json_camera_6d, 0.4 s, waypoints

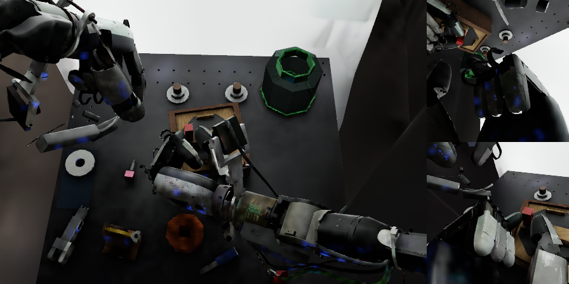R -39 -10 711, -4 -37 93, 99 -14 -2, 13, tips 41 90 64, 42 51 69, 23 74 2, 36 73 -13, 47 71 -29. L -109 -52 623, 72 58 39, -8 -49 87, 23, tips 34 -96 76, 32 -45 78, 25 -73 17, 41 -70 5, 56 -67 -8. Camera 701, 0 -46 -89
{"right": {"position": [-0.039, -0.010, 0.711], "rotation": [-0.138, -0.919, -0.369, 0.990, -0.142, -0.016], "gripper": 0.013, "thumb": [0.041, 0.090, 0.064], "index": [0.042, 0.051, 0.069], "middle": [0.023, 0.074, 0.002], "ring": [0.036, 0.073, -0.013], "little": [0.047, 0.071, -0.029]}, "left": {"position": [-0.109, -0.052, 0.623], "rotation": [-0.691, 0.655, 0.304, -0.081, -0.489, 0.868], "gripper": 0.023, "thumb": [0.034, -0.096, 0.076], "index": [0.032, -0.045, 0.078], "middle": [0.025, -0.073, 0.017], "ring": [0.041, -0.070, 0.005], "little": [0.056, -0.067, -0.008]}}

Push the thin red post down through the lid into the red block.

{"right": {"position": [-0.039, -0.009, 0.710], "rotation": [-0.142, -0.919, -0.368, 0.989, -0.147, -0.016], "gripper": 0.028, "thumb": [0.040, 0.094, 0.066], "index": [0.042, 0.047, 0.071], "middle": [0.023, 0.074, 0.002], "ring": [0.036, 0.073, -0.013], "little": [0.047, 0.071, -0.029]}, "left": {"position": [-0.109, -0.052, 0.623], "rotation": [-0.691, 0.655, 0.304, -0.082, -0.489, 0.868], "gripper": 0.027, "thumb": [0.034, -0.096, 0.076], "index": [0.032, -0.045, 0.078], "middle": [0.025, -0.073, 0.017], "ring": [0.041, -0.070, 0.005], "little": [0.056, -0.067, -0.008]}}
